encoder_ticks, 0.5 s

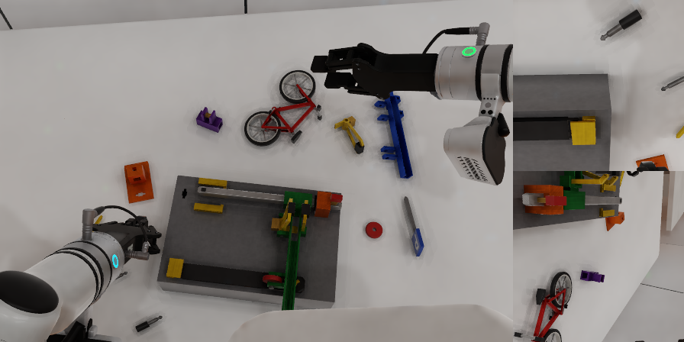R joints 32 91 -105 -56 113 52 177, 477 -94 184, 42 77 -48, 5 51 86, 32. L joints -59 -78 1 -115 -9 59 -114, 341 161 72, 52 -13 -84, 23 97 -1, 9. Camera 87 33 753, 42 -4 -91, -10 -100 0
2418,3085,855,1406,3339,2641,4062,32,1372,1162,2060,739,1944,2722,753,9

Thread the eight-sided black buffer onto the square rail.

2418,3085,855,1406,3339,2641,4062,33,1012,1178,2111,1026,1083,2445,1233,0
